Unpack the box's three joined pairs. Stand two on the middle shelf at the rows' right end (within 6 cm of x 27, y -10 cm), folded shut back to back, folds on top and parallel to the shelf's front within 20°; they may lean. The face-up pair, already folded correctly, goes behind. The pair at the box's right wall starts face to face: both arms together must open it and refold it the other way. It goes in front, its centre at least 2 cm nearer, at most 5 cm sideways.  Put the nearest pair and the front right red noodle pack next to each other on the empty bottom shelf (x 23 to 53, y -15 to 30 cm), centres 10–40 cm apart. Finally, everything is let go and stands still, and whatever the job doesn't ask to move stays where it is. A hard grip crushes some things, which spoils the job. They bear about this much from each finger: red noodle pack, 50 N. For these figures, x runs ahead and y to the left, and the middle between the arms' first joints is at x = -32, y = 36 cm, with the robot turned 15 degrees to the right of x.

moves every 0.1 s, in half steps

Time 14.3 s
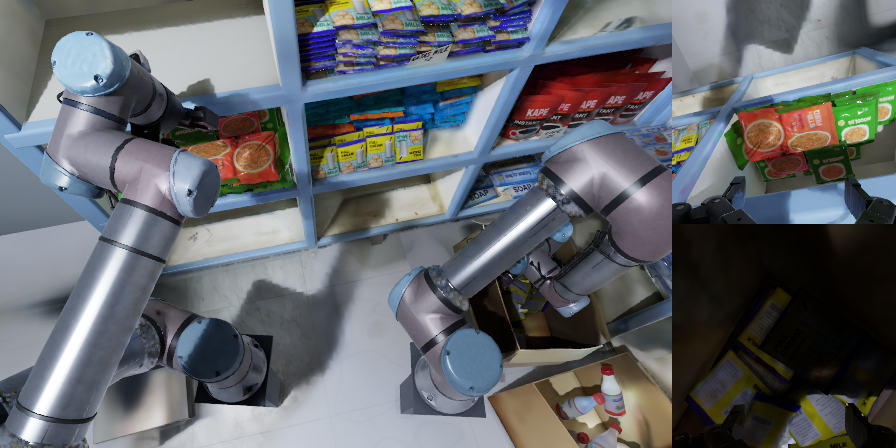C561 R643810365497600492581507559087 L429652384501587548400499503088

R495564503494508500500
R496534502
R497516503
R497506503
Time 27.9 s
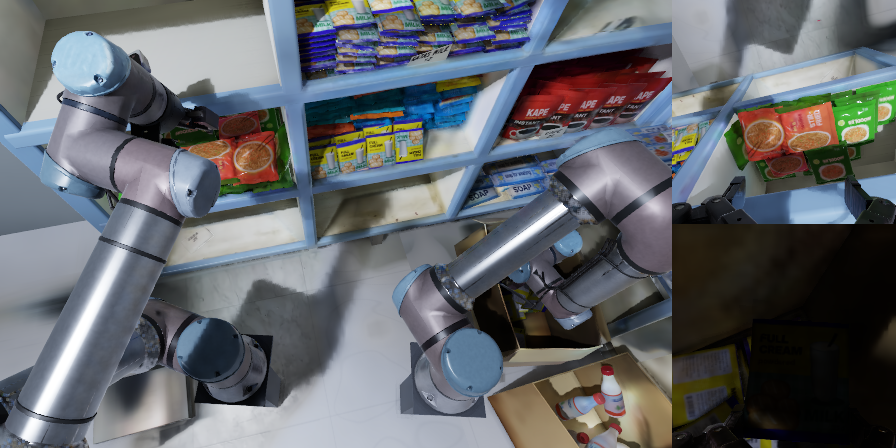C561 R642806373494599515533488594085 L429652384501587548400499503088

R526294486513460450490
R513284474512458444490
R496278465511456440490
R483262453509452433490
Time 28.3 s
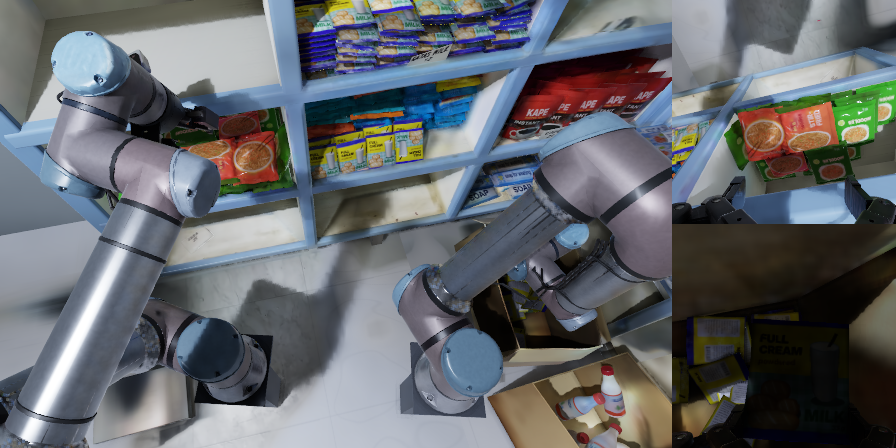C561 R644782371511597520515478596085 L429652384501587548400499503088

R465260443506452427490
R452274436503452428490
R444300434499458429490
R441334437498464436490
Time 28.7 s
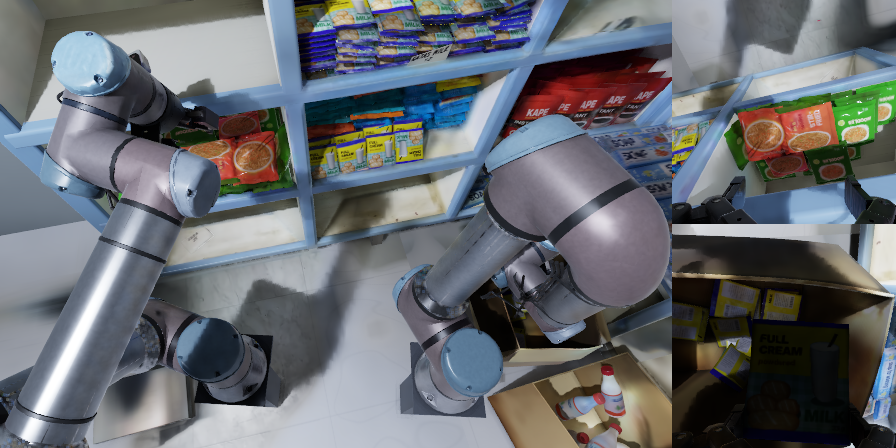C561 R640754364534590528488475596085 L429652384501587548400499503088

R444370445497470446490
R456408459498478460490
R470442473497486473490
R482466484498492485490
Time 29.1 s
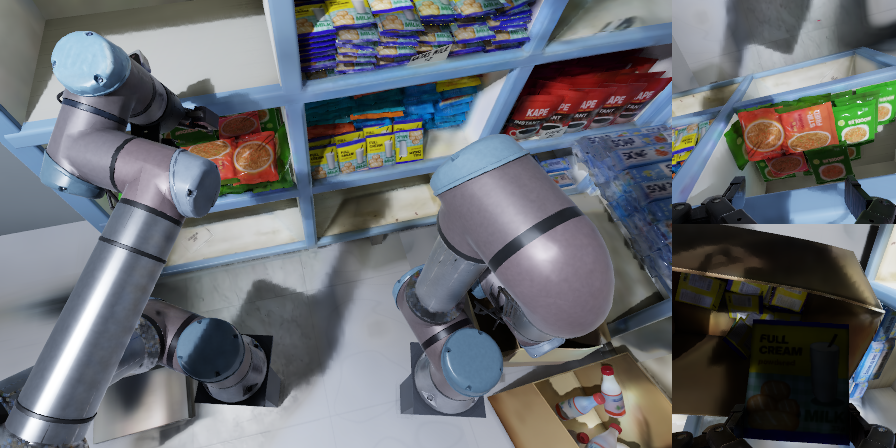C561 R634739358548582532472480594085 L429652384501587548400499503088

R491482492498496493490
R496490496
R499494499
hold
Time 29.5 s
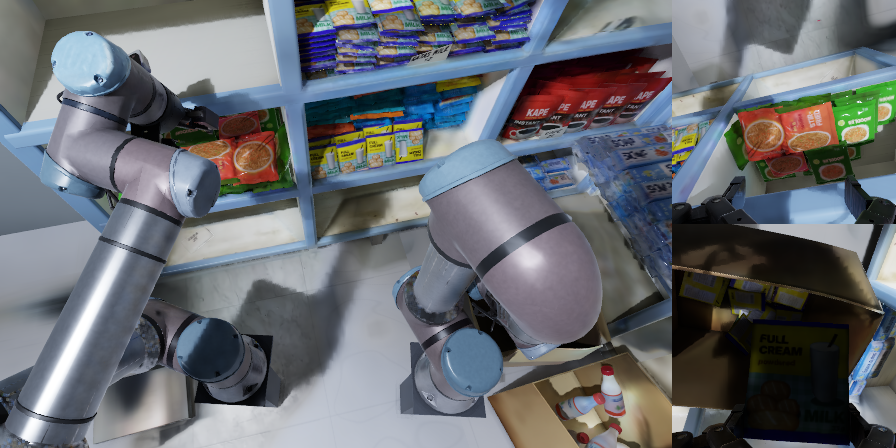C561 R633737357550580532470482594085 L429652384501587548400499503088

hold
hold
hold
hold
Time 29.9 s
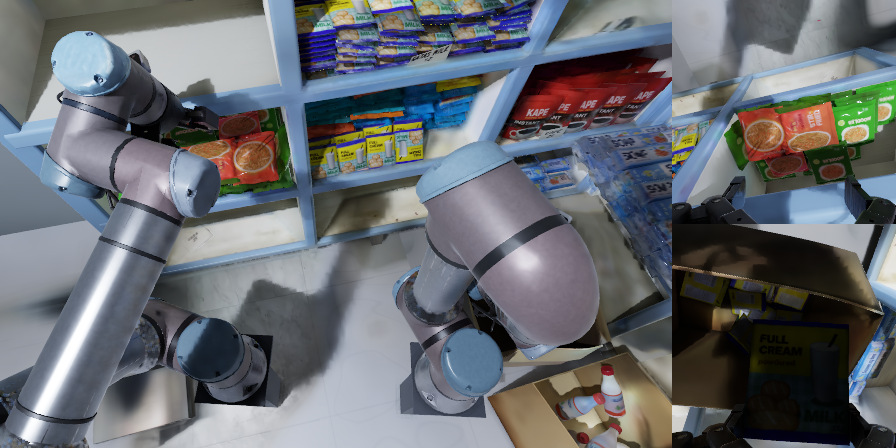C561 R633737357550580532470482594085 L429652384501587548400499503088

hold
R501496517501494499490
R498488560505476494490
R486474624508448488490
R464458698514416481490
R432442763520388472490
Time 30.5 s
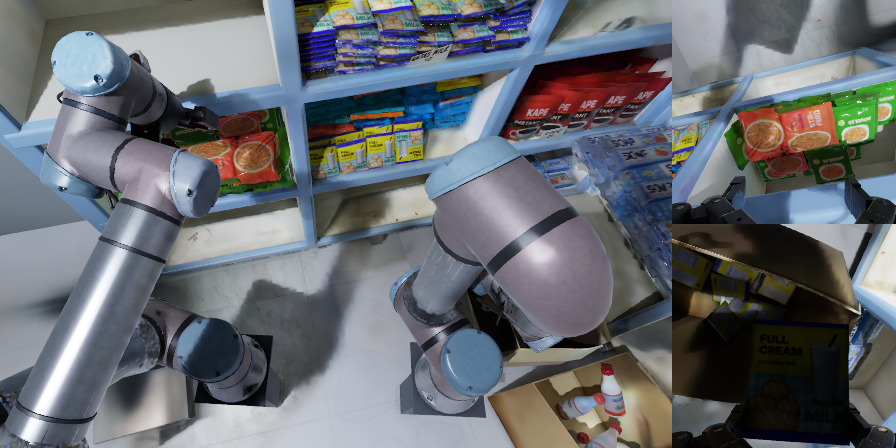C561 R632734370547577543452481586085 L429652384501587548400499503088

R435450721517406475490
R398444751522390469490
R415458684517418475490
R374452714522400469490
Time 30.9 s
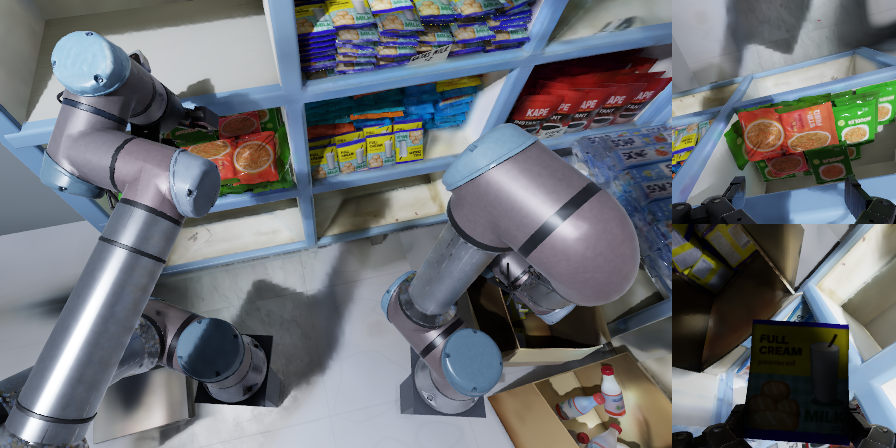C561 R622727399532568566419483556085 L429652384501587548400499503088

R331448730529388461490
R354458686525408469490
R321456686531400466490
R306460668533402465490
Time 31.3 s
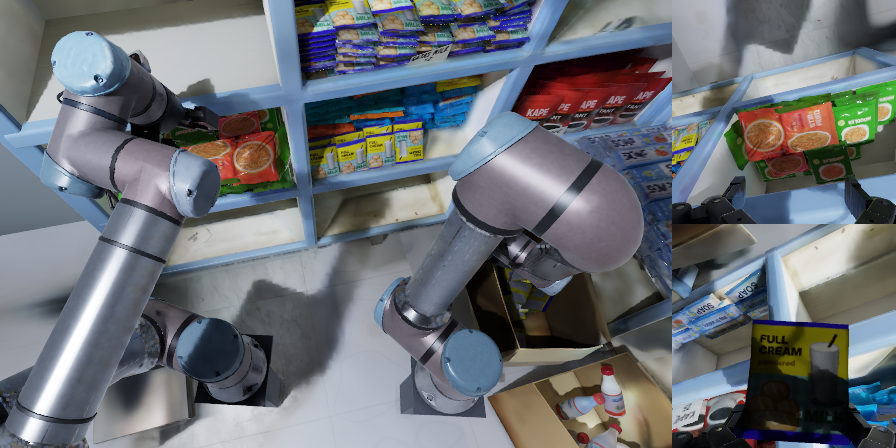C561 R604721423509557582402491517085 L429652384501587548400499503088

R305464648533406465490
R331474615528424471490
R380484575520448480490
R425492543512468489490
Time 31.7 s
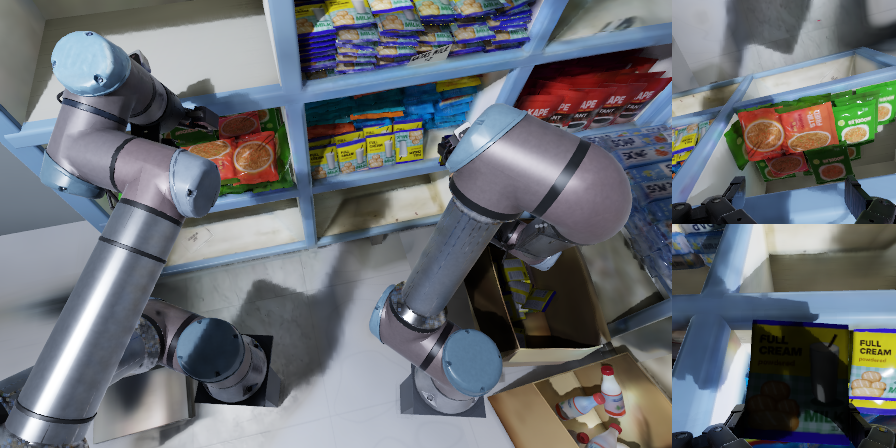C561 R584718438487547587401503484085 L429652384501587548400499503088

R460498521507484495490
R478500510503492497490
R489502504
R493502502
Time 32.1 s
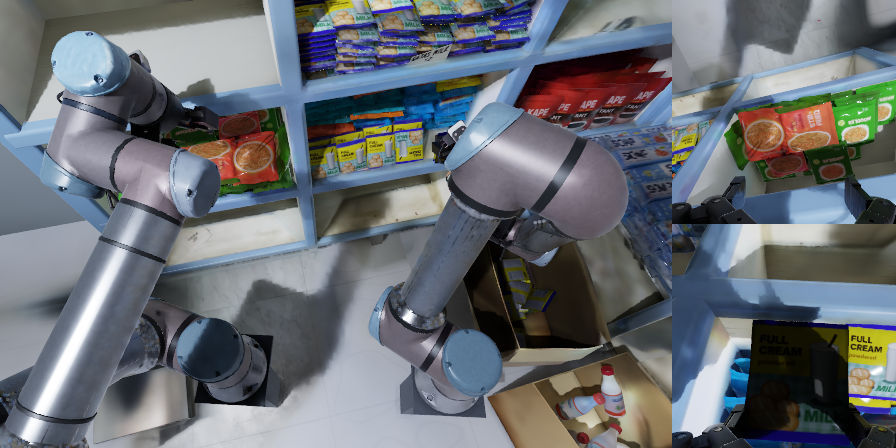C561 R581717440484545588402506479085 L429652384501587548400499503088

R497502500
hold
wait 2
R500508527
R497526588
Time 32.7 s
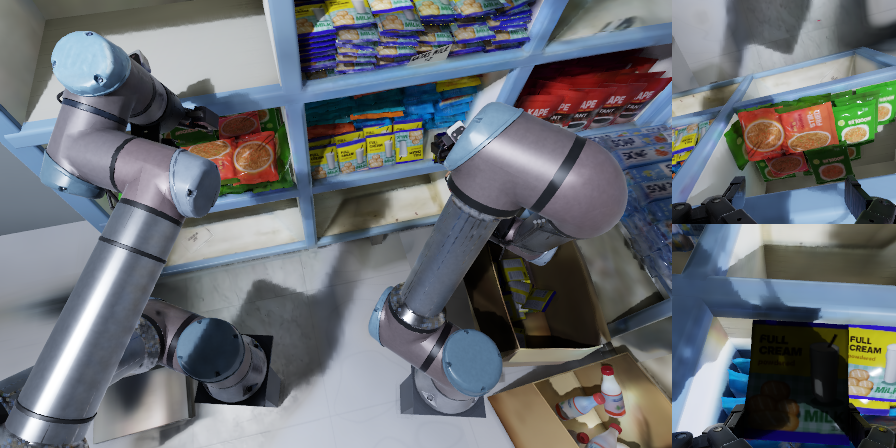C561 R581718441483545588403506478085 L429652384501587548400499503088

R485546647
R480552661
R479542629
R483530586
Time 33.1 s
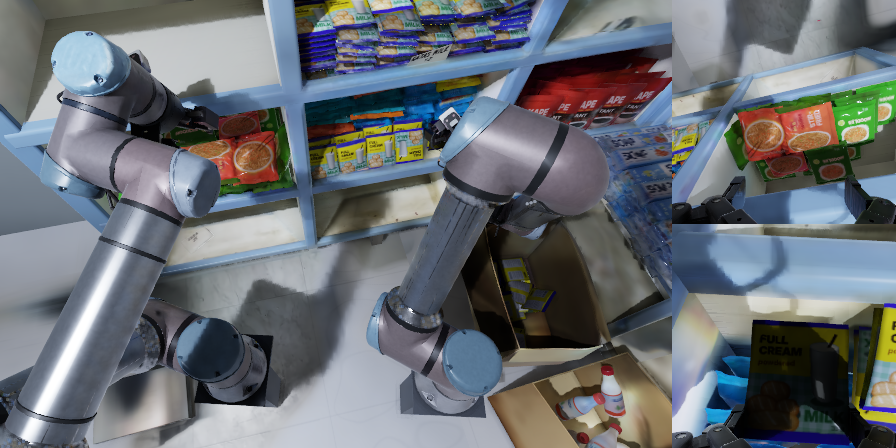C561 R579723457484545588403506479085 L429652384501587548400499503088

R490518547
R496508523
R498504511
R499502504
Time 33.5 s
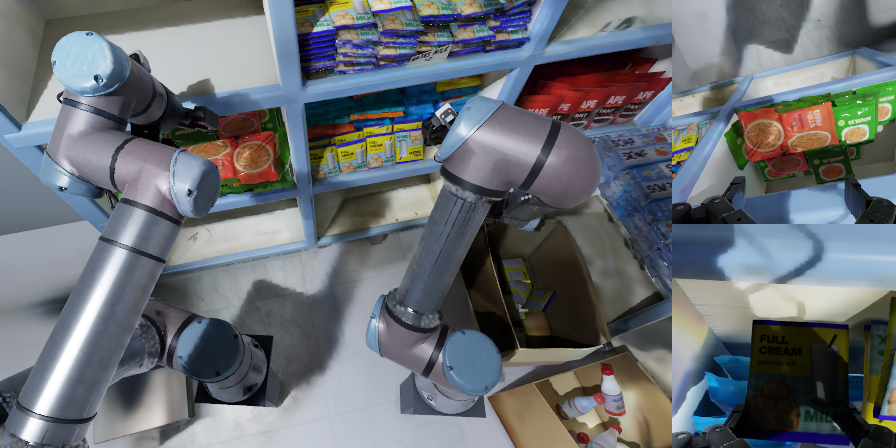C561 R578724462484545588403506479085 L429652384501587548400499503088

hold
hold
hold
hold
R501500499500500500514
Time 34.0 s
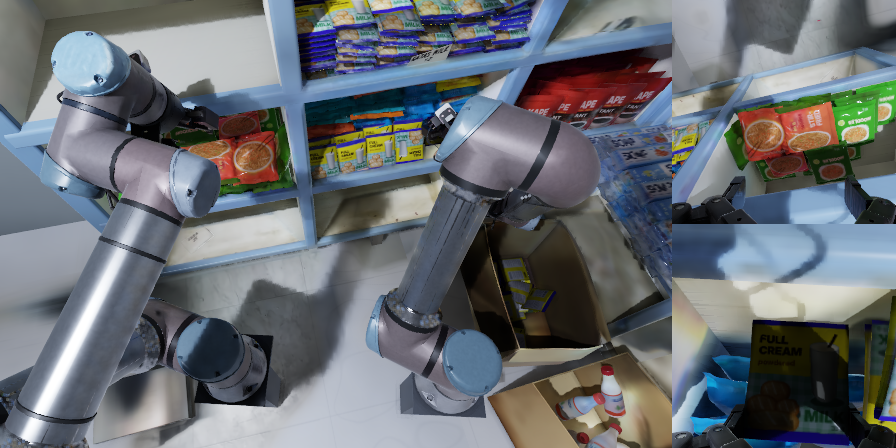C561 R578725462484545588402506479085 L429652384501587548400499503088

hold
hold
hold
R501490499
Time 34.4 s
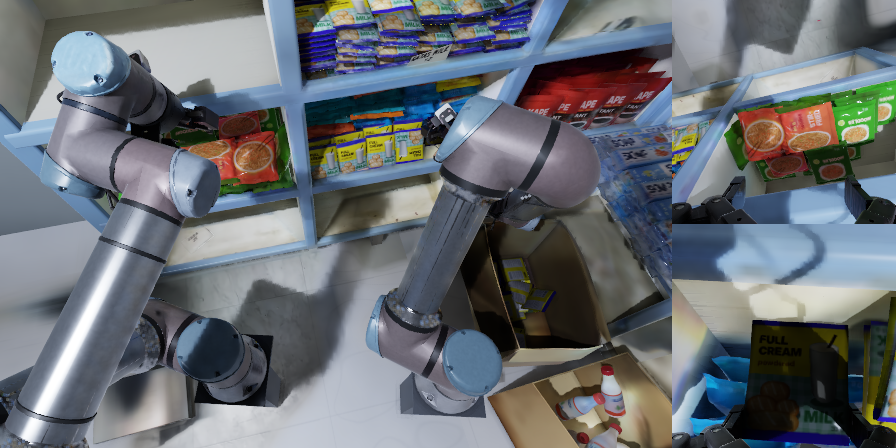C561 R578725462483546587402506479087 L429652384501587548400499503088

R501478501
R501468501
R501462501
R501460496
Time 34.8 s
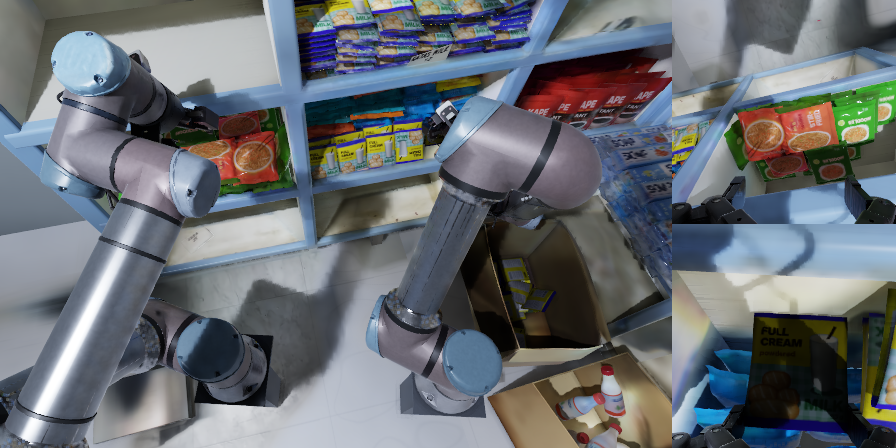C561 R578722462483546587402506479087 L429652384501587548400499503088

R501460493
R503462487
R505464483
R506466478
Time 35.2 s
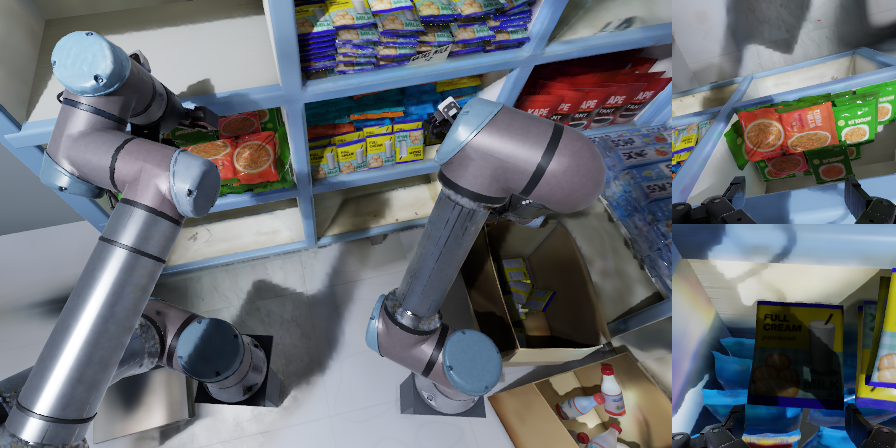C561 R578718460483546587402506479087 L429652384501587548400499503088

R506468476
R503474481
R503482487
R501488493
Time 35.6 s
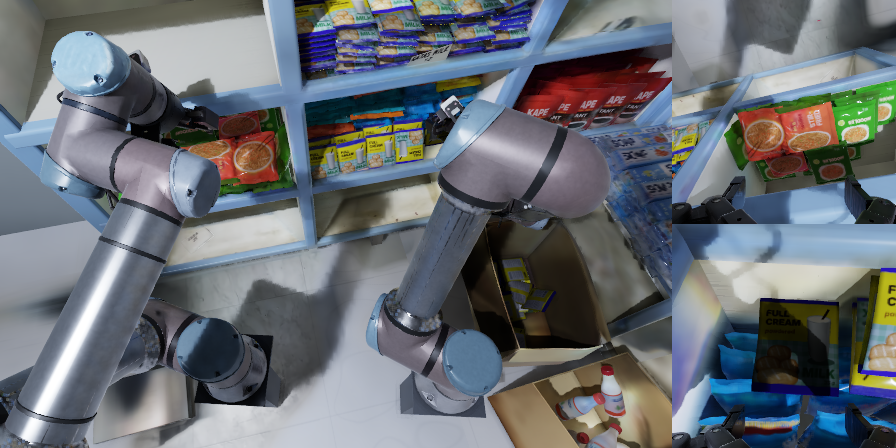C561 R579715458483546587402506479087 L429652384501587548400499503088

R503494497
R501496499
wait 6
R507502480494506500500
R521508428476518500500
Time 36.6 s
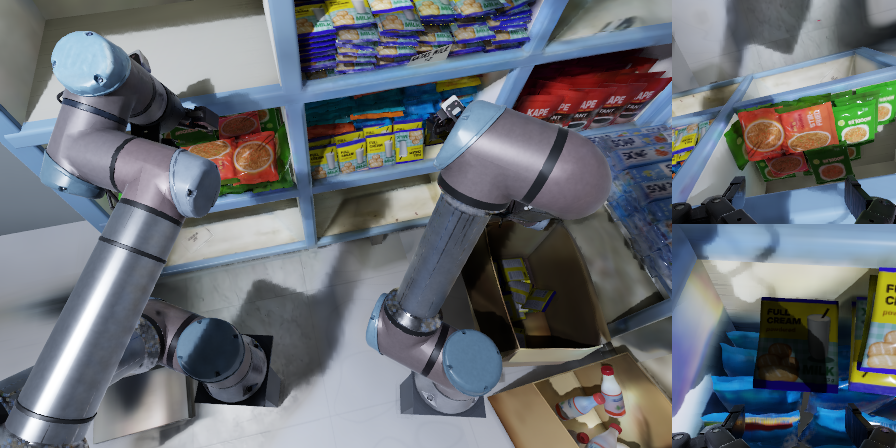C561 R579714457484545588402506479087 L429652384501587548400499503088

R533518369459530501500
R533524351455532500500
R525522375463526499500
R515518414476518500500
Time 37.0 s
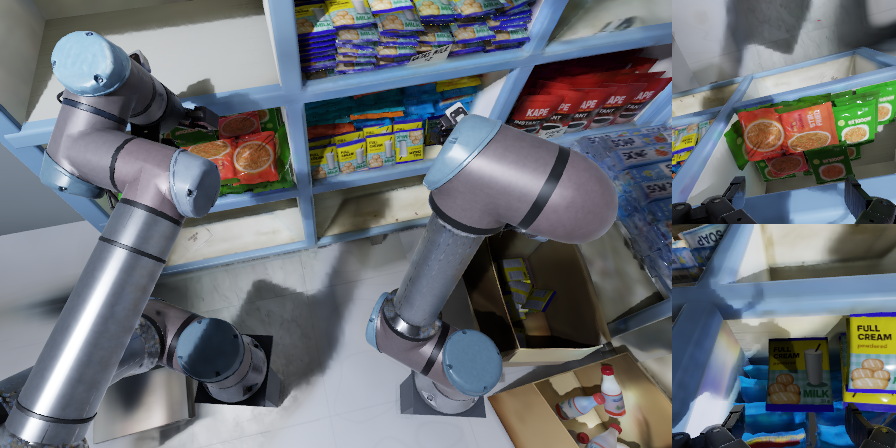C561 R583716442494559580401503490087 L429652384501587548400499503088

R508512451486510501500
R503506476493504499500
R502504489
R501502496
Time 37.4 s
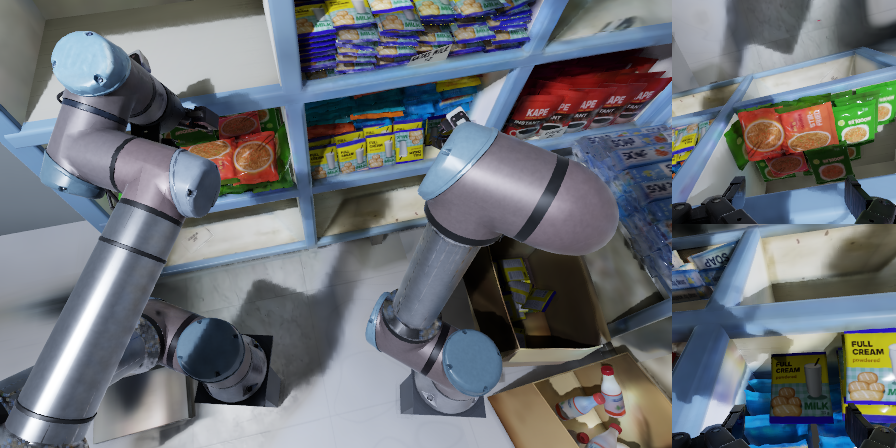C561 R583717438496563578400503493087 L429652384501587548400499503088

hold
hold
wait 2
R525512490496506502500
R590548459482522503500
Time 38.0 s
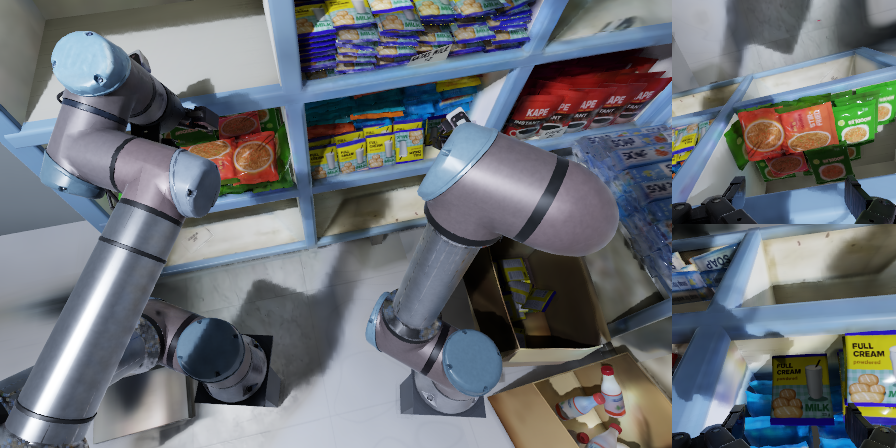C561 R584718437497564577400503494087 L429652384501587548400499503088

R677596403462544504500
R664592408465542504500
R724628341447560506500
R671600368458546505500
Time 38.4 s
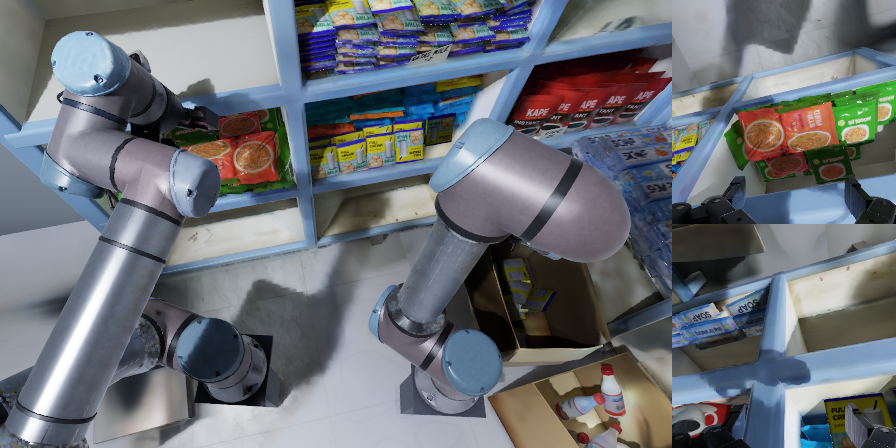C561 R605729426509575566401502511087 L429652384501587548400499503088

R708632292440562511500
R656602331454548510500
R675626254437562517500
R627596302451546513500
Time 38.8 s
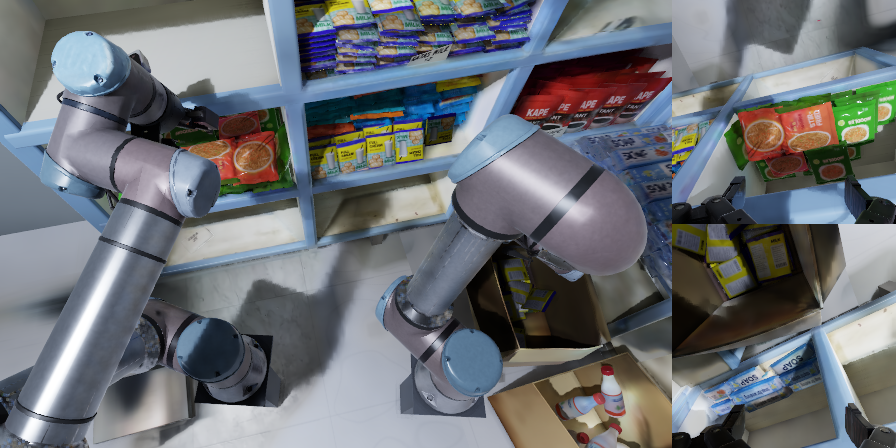C561 R627743403518588544406503533087 L429652384501587548400499503088

R627610239439556521500
R587580296453542517500
R577586256448548523500
R556578253448546526500
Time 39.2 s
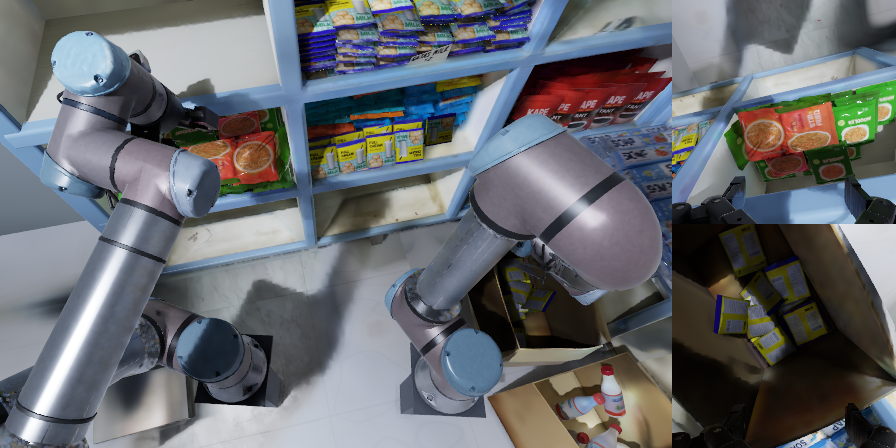C561 R640755376518596520414505551087 L429652384501587548400499503088

R536558302459536519500
R520544339466528518500
R508526398479518511500
R503514439488510508500
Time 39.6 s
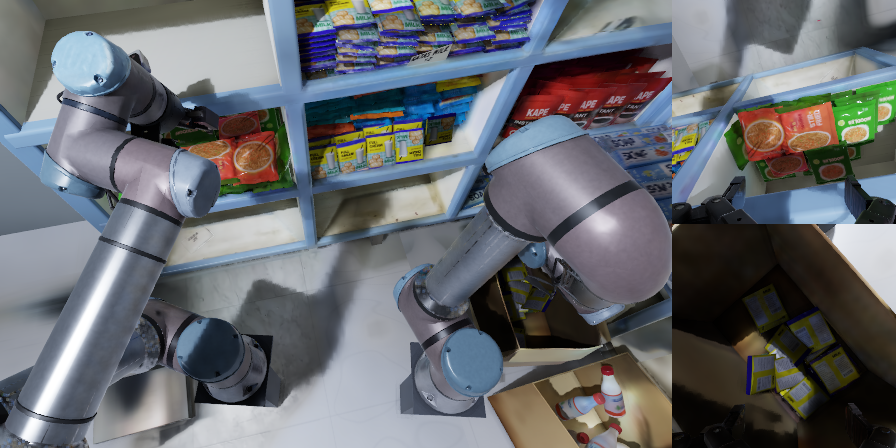C561 R644760356512599503421508560087 L429652384501587548400499503088

R501508469493506505500
R500504484
R500502494
hold
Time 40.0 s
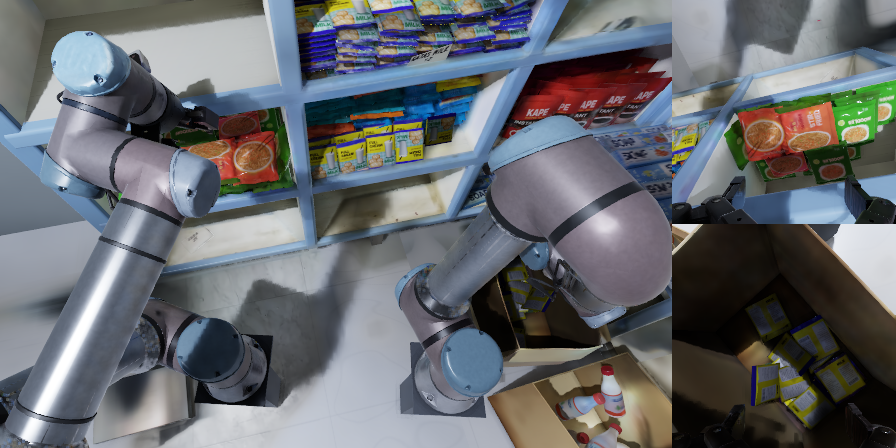C561 R644761352510599500422508562087 L429652384501587548400499503088

hold
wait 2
R504506501
R514524499501500499500
R530550500502500494500
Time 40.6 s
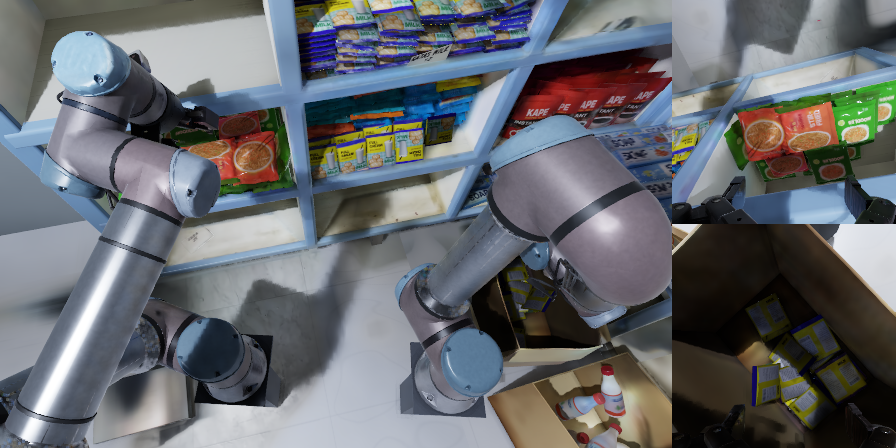C561 R644762352510599500422508562087 L429652384501587548400499503088

R545580497504500493500
R555608495505500491500
R559632491505502488500
R557648484505502488500
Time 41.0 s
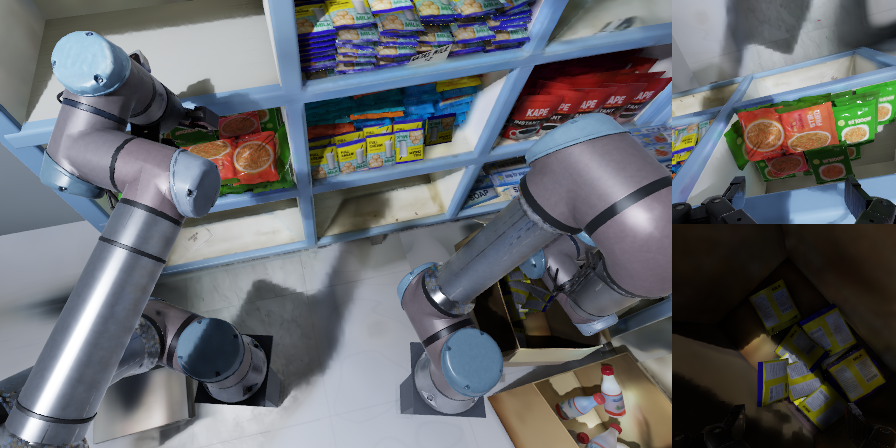C561 R650772352513599502423509563087 L429652384501587548400499503088

R550654477505502486500
R538652472503502487500
R525640472503500487500
R514620472504500490500
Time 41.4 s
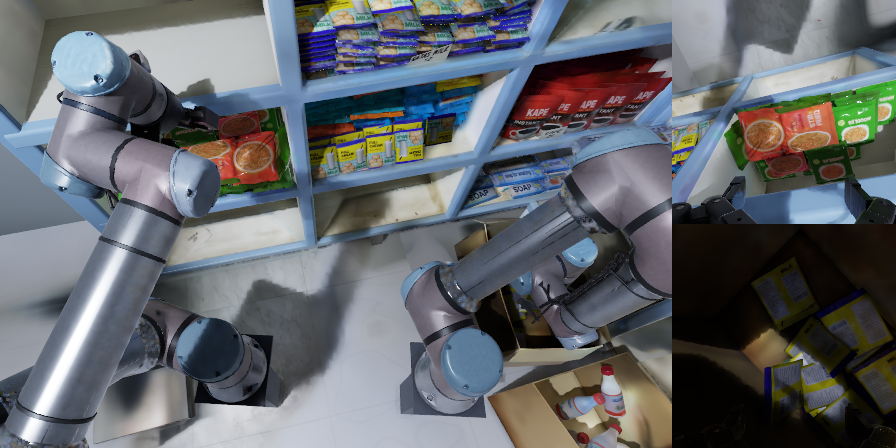C561 R656790349519598503424512564087 L429652384501587548400499503088

R507590477502500491500
R502560486
R499534492
R498518496
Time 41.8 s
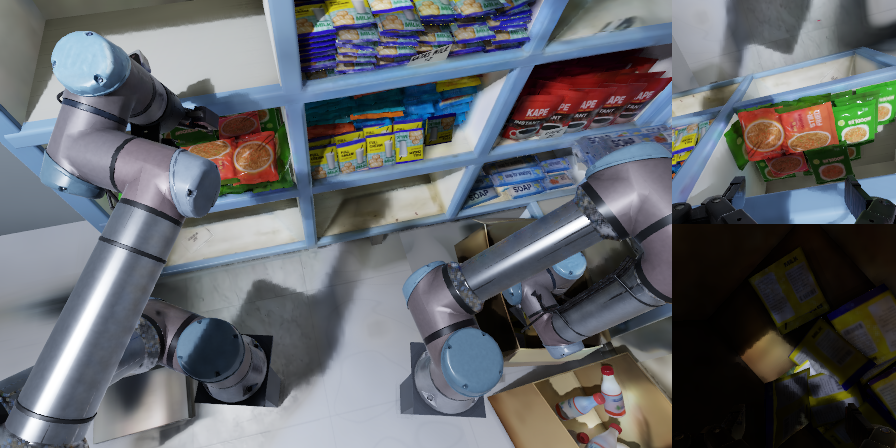C561 R657800347522597504424514564087 L429652384501587548400499503088

R500508497
R499504499
hold
hold
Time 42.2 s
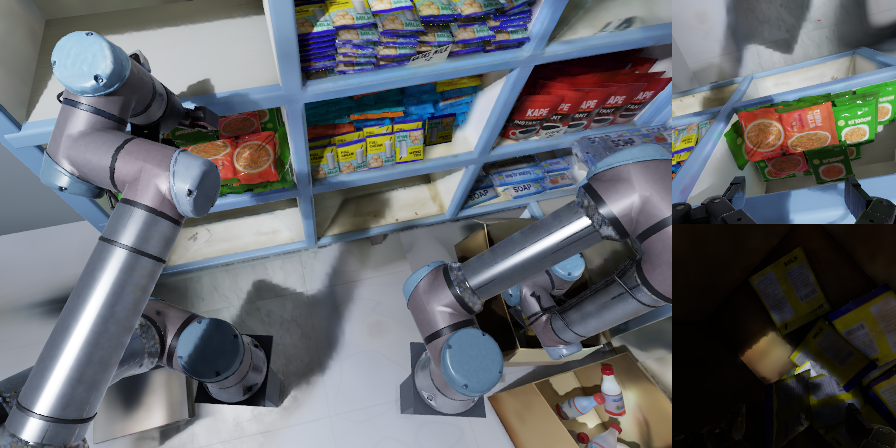C561 R657801346523597504425515564087 L429652384501587548400499503088

hold
hold
hold
R507506495496502499462
